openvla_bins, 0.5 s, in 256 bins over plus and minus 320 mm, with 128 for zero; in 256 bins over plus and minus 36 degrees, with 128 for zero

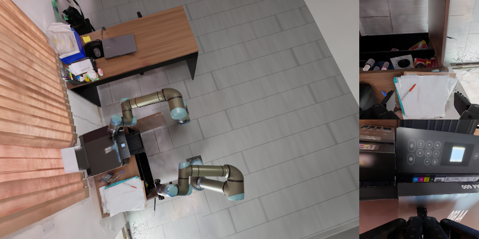R -595 160 1488, -44 52 73, 42 84 -35, 0. L -184 545 1357, -44 31 84, 26 94 -21, 88. Camera 1727, 0 -19 -98

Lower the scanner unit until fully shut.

129 129 134 128 128 128 0 128 128 128 128 128 128 255
